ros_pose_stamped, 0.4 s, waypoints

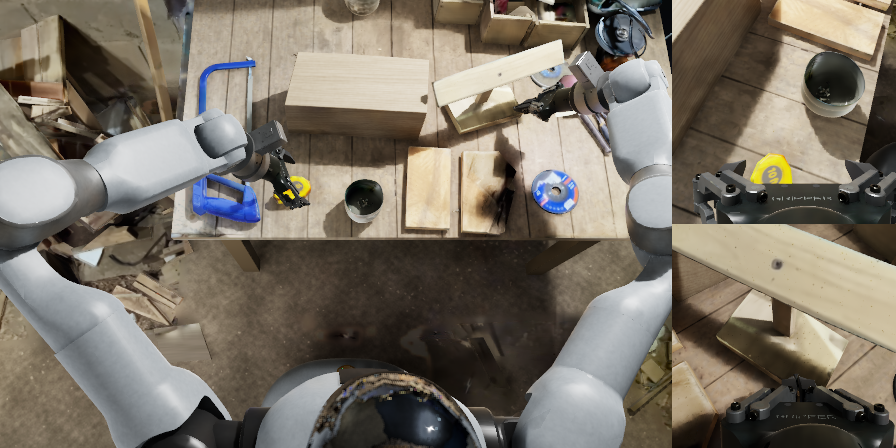R 700 -383 66, 34 42 -84, 77 -63 0, 4. L 498 110 100, 12 -44 -89, -94 -33 4, 101. Camera 67 42 1169, 30 0 -95, 0 -100 0
right_pose: {position: {x: 0.7003, y: -0.3833, z: 0.0658}, orientation: {x: -0.868, y: -0.409, z: -0.255, w: 0.123}}
right_gripper: {position: 0.0043}
left_pose: {position: {x: 0.4980, y: 0.1100, z: 0.1002}, orientation: {x: 0.796, y: -0.559, z: 0.179, w: 0.149}}
left_gripper: {position: 0.1008}

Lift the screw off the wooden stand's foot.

right_pose: {position: {x: 0.6522, y: -0.3308, z: 0.0887}, orientation: {x: -0.862, y: -0.424, z: -0.248, w: 0.124}}
right_gripper: {position: 0.0015}
left_pose: {position: {x: 0.4978, y: 0.1103, z: 0.1000}, orientation: {x: 0.796, y: -0.559, z: 0.179, w: 0.149}}
left_gripper: {position: 0.1018}
